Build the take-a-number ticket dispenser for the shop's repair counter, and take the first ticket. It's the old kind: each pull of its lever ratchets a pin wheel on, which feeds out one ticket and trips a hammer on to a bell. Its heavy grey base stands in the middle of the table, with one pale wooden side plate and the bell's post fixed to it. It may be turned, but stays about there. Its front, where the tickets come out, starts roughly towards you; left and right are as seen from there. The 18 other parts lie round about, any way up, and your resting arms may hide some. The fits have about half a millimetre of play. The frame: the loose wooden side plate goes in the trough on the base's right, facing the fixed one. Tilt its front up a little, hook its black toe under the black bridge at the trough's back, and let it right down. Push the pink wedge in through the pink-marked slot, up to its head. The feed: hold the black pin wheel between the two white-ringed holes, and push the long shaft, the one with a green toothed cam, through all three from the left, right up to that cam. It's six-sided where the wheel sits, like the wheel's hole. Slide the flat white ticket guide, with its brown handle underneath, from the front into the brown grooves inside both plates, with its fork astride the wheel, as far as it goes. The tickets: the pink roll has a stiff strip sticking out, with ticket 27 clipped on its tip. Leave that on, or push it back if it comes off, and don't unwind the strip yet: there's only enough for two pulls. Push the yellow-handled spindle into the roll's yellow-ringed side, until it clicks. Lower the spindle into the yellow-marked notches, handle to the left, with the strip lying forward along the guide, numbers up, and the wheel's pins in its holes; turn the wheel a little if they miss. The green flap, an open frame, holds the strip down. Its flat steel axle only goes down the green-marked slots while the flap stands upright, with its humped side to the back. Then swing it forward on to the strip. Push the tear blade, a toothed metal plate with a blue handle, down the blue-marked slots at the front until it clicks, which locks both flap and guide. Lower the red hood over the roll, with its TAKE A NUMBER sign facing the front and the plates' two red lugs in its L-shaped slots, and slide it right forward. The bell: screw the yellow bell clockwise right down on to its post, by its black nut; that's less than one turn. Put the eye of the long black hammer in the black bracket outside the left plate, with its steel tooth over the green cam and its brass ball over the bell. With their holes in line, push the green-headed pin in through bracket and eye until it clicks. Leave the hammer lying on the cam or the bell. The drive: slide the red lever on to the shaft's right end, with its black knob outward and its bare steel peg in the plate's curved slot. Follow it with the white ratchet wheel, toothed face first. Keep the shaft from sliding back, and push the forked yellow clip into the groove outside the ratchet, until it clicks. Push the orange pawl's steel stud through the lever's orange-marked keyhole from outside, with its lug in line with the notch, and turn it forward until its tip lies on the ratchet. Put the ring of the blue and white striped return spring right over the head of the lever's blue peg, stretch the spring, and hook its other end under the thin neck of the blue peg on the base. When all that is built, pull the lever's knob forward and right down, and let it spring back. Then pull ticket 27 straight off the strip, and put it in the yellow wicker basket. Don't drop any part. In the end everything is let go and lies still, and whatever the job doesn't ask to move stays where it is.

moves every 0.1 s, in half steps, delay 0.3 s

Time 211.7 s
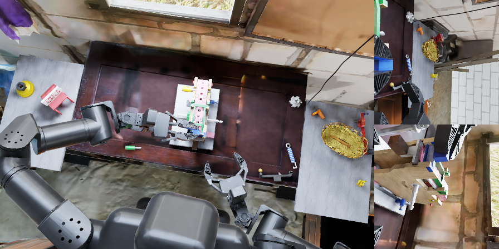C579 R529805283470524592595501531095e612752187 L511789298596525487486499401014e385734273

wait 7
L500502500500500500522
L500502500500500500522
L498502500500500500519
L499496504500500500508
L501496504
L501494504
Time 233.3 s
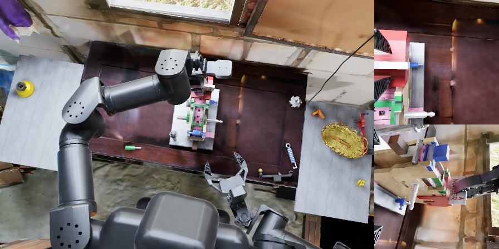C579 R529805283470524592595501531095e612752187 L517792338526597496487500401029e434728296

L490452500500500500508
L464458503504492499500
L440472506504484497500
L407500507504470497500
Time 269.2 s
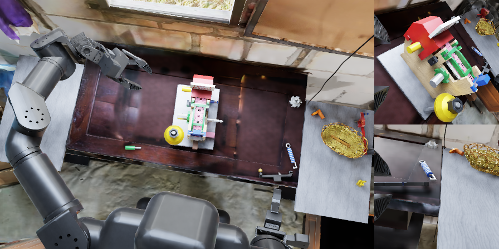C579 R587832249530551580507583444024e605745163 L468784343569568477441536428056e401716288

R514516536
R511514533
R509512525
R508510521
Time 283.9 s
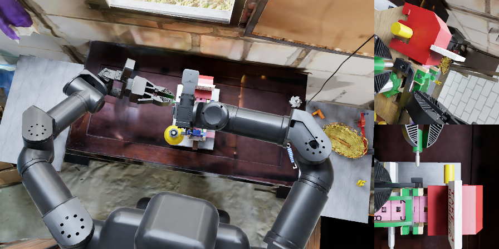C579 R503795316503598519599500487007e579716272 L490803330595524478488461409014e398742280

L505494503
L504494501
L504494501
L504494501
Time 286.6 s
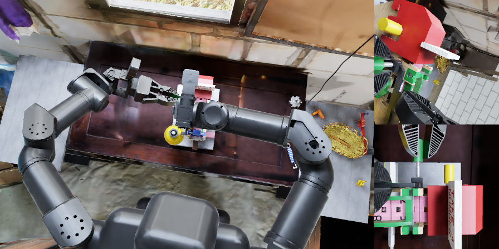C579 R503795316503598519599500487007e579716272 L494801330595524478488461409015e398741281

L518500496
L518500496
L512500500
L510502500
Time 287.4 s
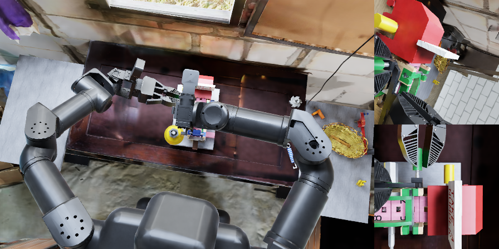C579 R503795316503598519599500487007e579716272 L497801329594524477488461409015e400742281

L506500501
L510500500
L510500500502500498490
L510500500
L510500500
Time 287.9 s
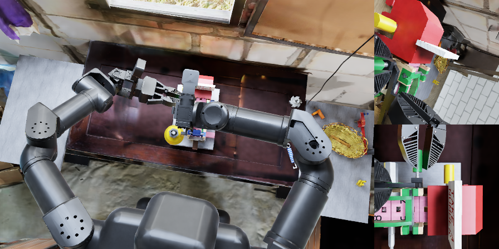C579 R503795316503598519599500487007e579716272 L498801329594524477488461409015e400742282

L510500500500498498490
L506500501
hold
hold
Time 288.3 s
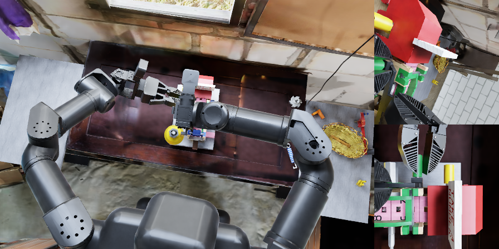C579 R503795316503598519599500487007e579716272 L500801329595523477488462409015e401742282

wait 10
R500500500500500500514 L504500501500500498522
R500500500500500500510 L504500501500500498522
R500500500500500500507 L502500500500500500519
L499502496500500500508
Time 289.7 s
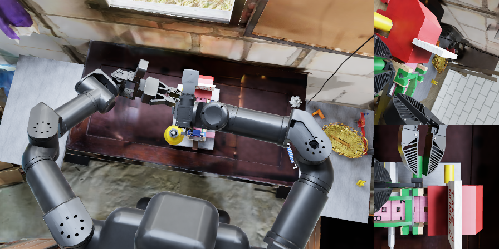C579 R503795316502598519599500487008e579716272 L500801329595523478488461409015e401742282

L499502496
L498504498
L498504498
L497504496
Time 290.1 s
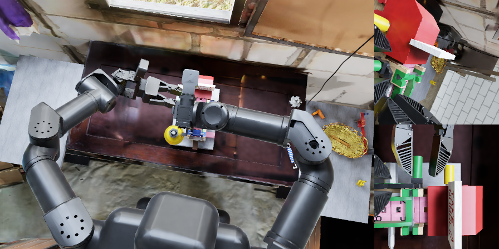C579 R503795316502598519599500487016e579716272 L501801330595522478488462408035e401743282

L499504496
L499504496
L499504496
L499502494
L499502494
L499502496
L498502498
L498502498
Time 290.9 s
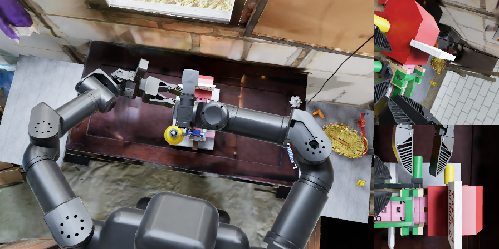C579 R503795316502598519599500487016e579716272 L501801330595522478488462408035e401743282

L498502498
L498502498
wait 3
R502490498 L490500502
R501480496 L480496504
R499464494 L465492509
R496452493 L457488511
R523456493 L455474509504504511500
R550466496502498498500 L458460503508508521500
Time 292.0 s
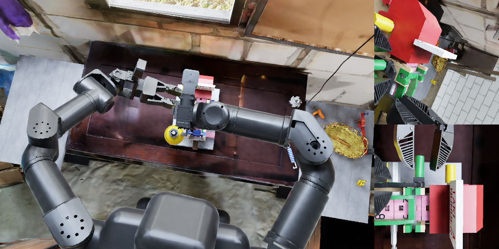C579 R503793315503598519599500487016e580715272 L498801329595522478487461409035e400742281

R593492497501498494500 L472450492515516536500
R616512497501496494500 L481460479518522549500
R632524495500498492500 L490470473521526553500
R629522494500496492500 L489488474521526553500e507444515
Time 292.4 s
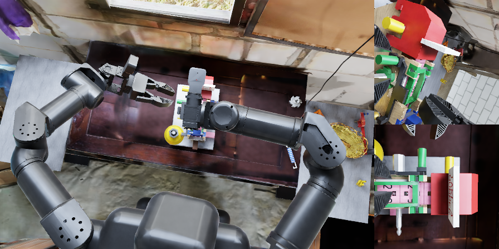C579 R510786314504598519599499488016e586712269 L489797330590534474488462408035e395735281

R628522496500496492500 L489510474518524549500e518464519
R630522498500498492500 L497516474517524545500
R628522496500498492500 L495528476514520540500
R630522496500498492500 L496532480513518534500
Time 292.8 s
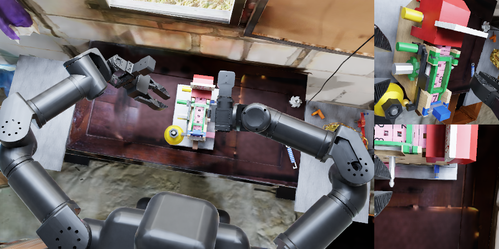C579 R536790313509598520599493492016e601711258 L484796324565569468486470406035e393721283

R630522496498498492500 L493536485510514527500
R632520497498498492500 L497534486508512521500
R630520498500498492500 L496526493505506515500
R630520498500498492500 L501516494504504509500
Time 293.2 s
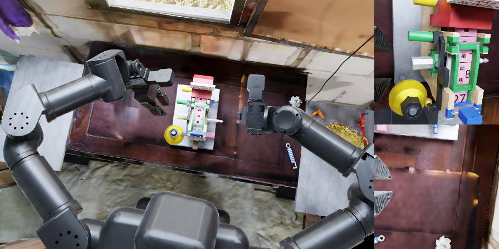C579 R562795312514597521599487494016e611711247 L482802320540586468481474405035e399716287

R630522496500498492500e522516457 L502506500e504508501
R632520497500498492500e519518461 Le500508500
R627522494499498494500 L504500497
R626520497501500494500
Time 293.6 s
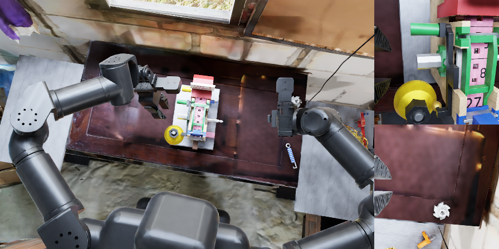C579 R588799312519596522598481498016e617711237 L481807319530591470480475405035e403716289

R628520496501500494500
R630522496499498494500
R630520496498498492500
R629522492500498492500e503518487
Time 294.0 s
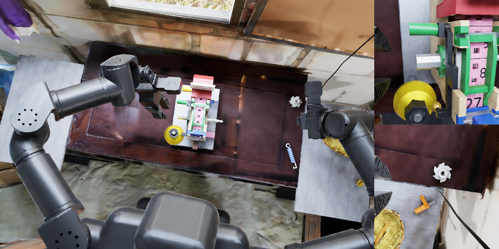C579 R615804311524594522597476500016e620714231 L482807319530591470479476405035e403717289

R620522490500498492500e504520489
R611522492
R593516497499500496500
R584516493499500494500
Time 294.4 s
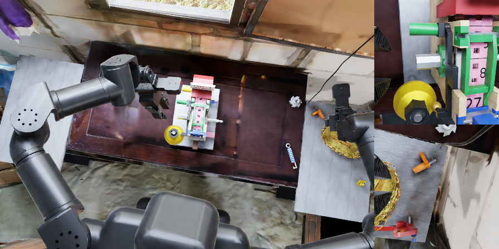C579 R641808311529593523595470503016e621715229 L482807319530591470479476405035e403717289

R565514497
R554512495499498496500
R534508497
R520508496
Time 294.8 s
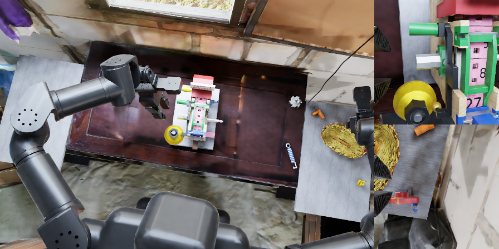C579 R660811311532592524594467504016e620717229 L482807319530591470479476405035e403717289

R508504500
hold
hold
hold
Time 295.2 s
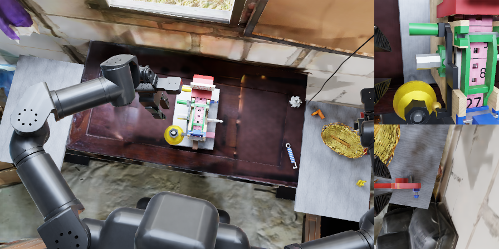C579 R666813310533591524594465504016e620718230 L482807319530591470479476405035e403717289

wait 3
R500500500500500500518
R500500500500500500518
R500500500500500500514
R500500500500500500506
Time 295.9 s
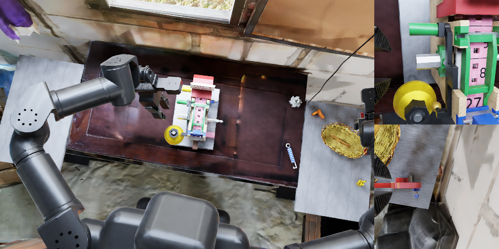C579 R666813310533591524594465505018e620718230 L482807319530591470479476405035e403717289

hold
hold
hold
hold
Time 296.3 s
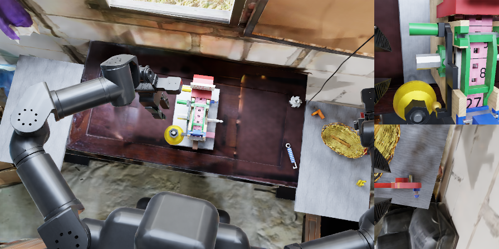C579 R666813310533591524594465505034e620718230 L482807319530591470479476405035e403717289

R503512504
R507524507
R511534506
R513536505
R513534505
R513532503
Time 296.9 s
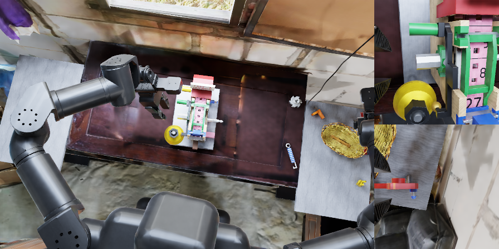C579 R667816311533591524594465505034e619719232 L482807319530591470479476405035e403717289

R511526502
R508522500
R506514501
R504508499
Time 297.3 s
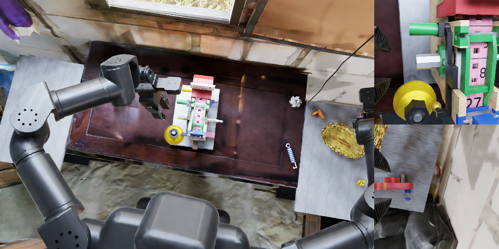C579 R669822313533591524594465505034e616723237 L482807319530591470479476405035e403717289

R502504500
hold
hold
hold
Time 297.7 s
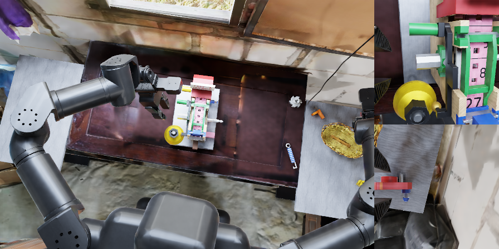C579 R670824314533591524594465505034e615725238 L482807319530591470479476405035e403717289

R500502498500500500467
R500500498500500500467
R502500500500500500475
R502500500500500500491
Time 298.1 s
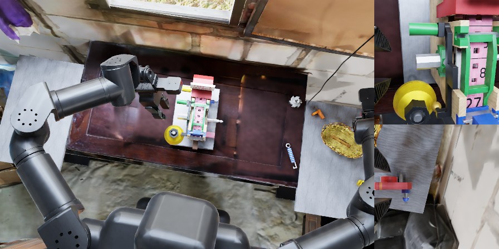C579 R670824314533591524594465505030e615725238 L482807319530591470479476405035e403717289

R502500500500500500491
R500500500500500500491
hold
hold
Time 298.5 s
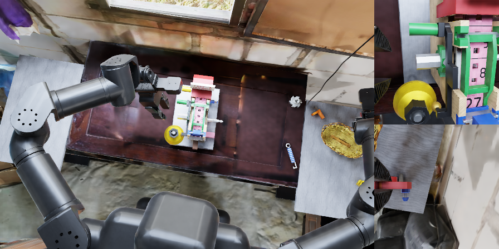C579 R670825313533591524594465505011e615725238 L482807319530591470479476405035e403717289

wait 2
R504490499 L512508498500500500465
R510480498 L522516496500500500465
R520462498 L525520495500500500474
R526450497 L524518497500500500494
R513434495 L518512498
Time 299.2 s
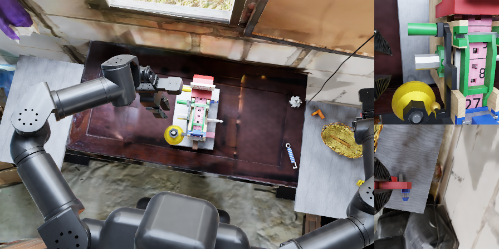C579 R671824313533592524594465505011e615724238 L483808318530591470479476405017e404717290

R498424492500502502491 L512506500
R451418492501502506491 L508502500
R411420492501502506491 L508500500
R383424497502502508491 L508500500
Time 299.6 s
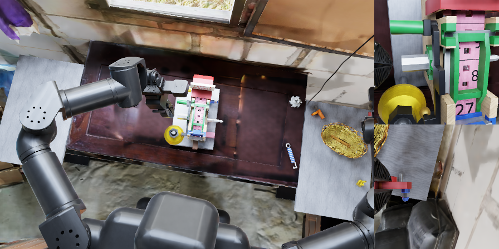C579 R674814312533592523594466505011e618719235 L487811318530591470479475405000e407719291

R378430501502502510491e510490469 L508500500
R377438499502502510491e508500478 L510500500
R377446497502502510491 L510500500
R377452497502502510491 L508500500
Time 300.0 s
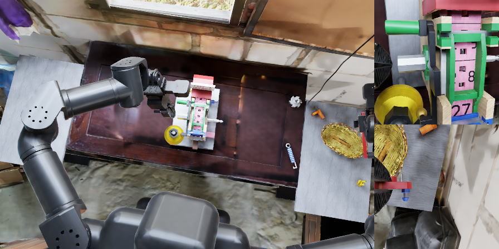C579 R656799308529593521595470502011e621713227 L488811317530591470479475405000e408719291

R379456496502504510491 L506500501
R377466497500504510491 L506500501
R375470499500504508491 L504502501
R371482498498504509491
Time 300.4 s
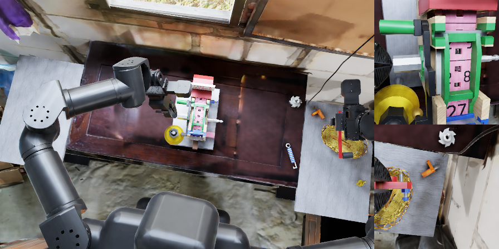C579 R630789307523595521597477499011e622712226 L489810317530591470479475405000e409719292

R371488498498502511491
R369498498500502510491
R367504501500504508491
R365516501498502511491
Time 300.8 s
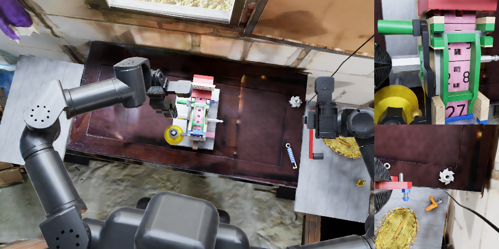C579 R604784307517597519599484495011e621712228 L490811317530591470479475405000e409720292

R367524501498502511491
R374532501498504511491
R374540503498504511491
R391548506498502509491
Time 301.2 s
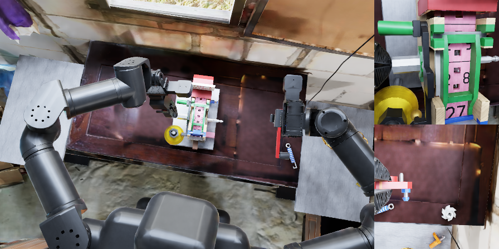C579 R578785308510598518599491491011e618713234 L490811317530591470479475405000e409720292

R405552505497502507491
R432544506497502507491
R450534506
R463518508
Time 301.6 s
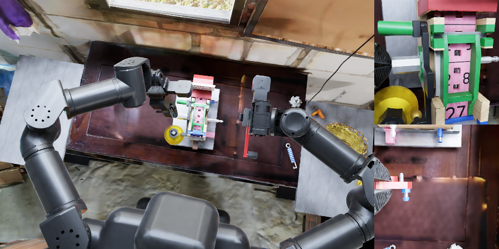C579 R554793309505598517599497488010e612717244 L490811317530591470479475405000e409720292

R458508506
R468502504
R478500502
R492500502
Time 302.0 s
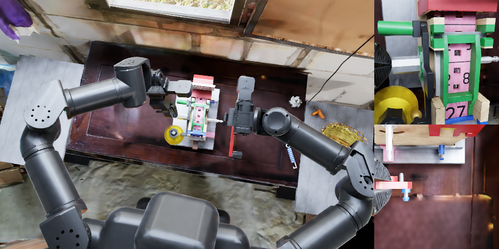C579 R544799311502599516599500488010e607721251 L490811317530591470479475405000e409720292

Re498490502
Re500490502
hold
hold
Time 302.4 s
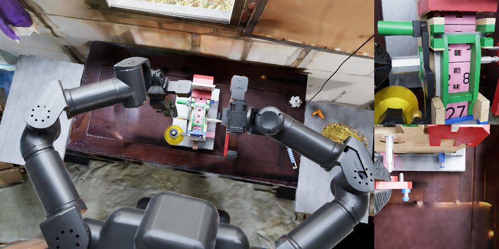C579 R540800311502599516599500488010e605721253 L490811317530591470479475405000e409720292

hold
R492496502
R486496503500500502491
R490496502
R496496503
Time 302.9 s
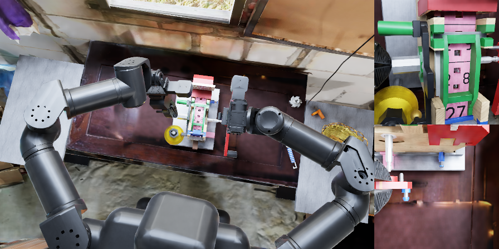C579 R540800311502599516599500487010e605720254 L490811317530591470479475405000e409720292

R490498502
R482498504e490486512
R482498504e490484512
R489498504
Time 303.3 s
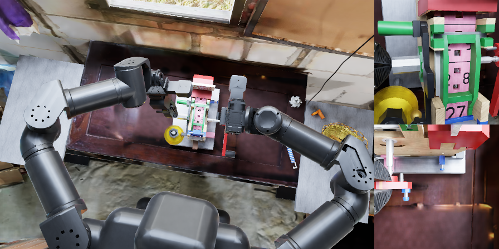C579 R538799311502599516599500488010e604720254 L490811317530591470479475405000e409720292

R490500502
R492500502
R494500501
R494500501
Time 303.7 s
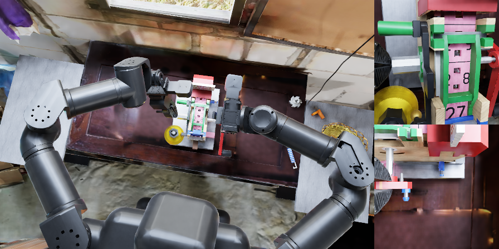C579 R535799312501599516599501488010e602719257 L490811317530591470479475405000e409720292

R492500502
R494500501e495486507
Re497486505
hold
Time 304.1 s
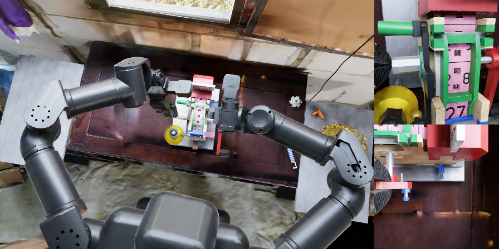C579 R533799312501599517599501488010e601718257 L490811317530591470479475405000e409720292

hold
hold
hold
R490500502
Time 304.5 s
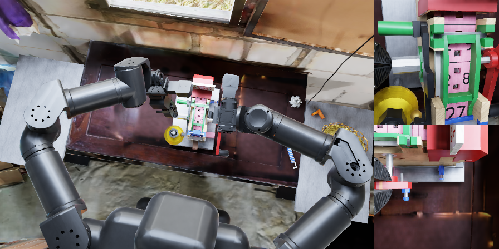C579 R533799312502599516599501488010e600717259 L490811317530591470479475405000e409720292

R482500502
R484502501
R488502502
R490502502
R490500502
R494500501
